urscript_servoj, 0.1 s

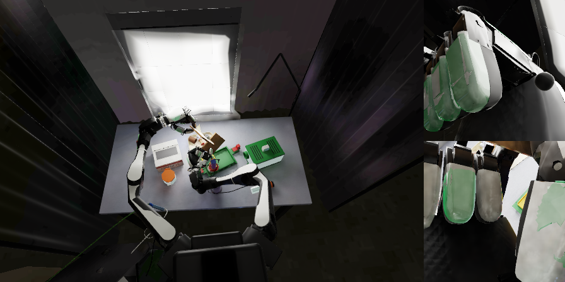R joints -32 -113 79 77 72 113, 488 -4 146, 46 -79 -40, -76 -59 29, 7, tips 47 88 66, 47 55 69, 23 73 8, 36 71 -7, 49 71 -22. L joints 13 -82 123 -118 70 145, 533 69 299, -52 -76 -38, 59 -65 48, 7, tips 29 -89 73, 28 -54 75, 18 -73 13, 35 -70 1, 50 -70 -13. Camera -133 8 1280, 51 -2 -86, -9 -100 -2
servoj([-0.5618, -1.9799, 1.3750, 1.3431, 1.2525, 1.9706]) # right
rq_move(237) # right
set_thumb([0.047, 0.088, 0.066]) # right
set_index([0.047, 0.055, 0.069]) # right
set_middle([0.023, 0.073, 0.008]) # right
set_ring([0.036, 0.071, -0.007]) # right
set_little([0.049, 0.071, -0.022]) # right
servoj([0.2214, -1.4261, 2.1491, -2.0618, 1.2180, 2.5285]) # left
rq_move(237) # left
set_thumb([0.029, -0.089, 0.073]) # left
set_index([0.028, -0.054, 0.075]) # left
set_middle([0.018, -0.073, 0.013]) # left
set_ring([0.035, -0.070, 0.001]) # left
set_little([0.050, -0.070, -0.013]) # left

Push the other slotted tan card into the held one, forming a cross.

rq_move(255) # right
servoj([0.2221, -1.4288, 2.1570, -2.0620, 1.2213, 2.5258]) # left
rq_move(255) # left
set_thumb([0.029, -0.090, 0.073]) # left
